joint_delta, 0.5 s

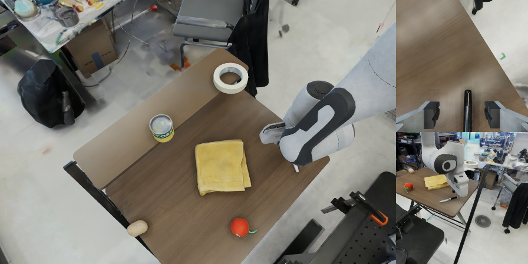R joints -17 48 0 -130 1 179 55, 452 -141 30, 1 0 -100, -47 -88 0, 51. Camera 349 324 812, 36 -29 -89, -64 -77 -1

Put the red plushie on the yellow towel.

R669293496303504481538526
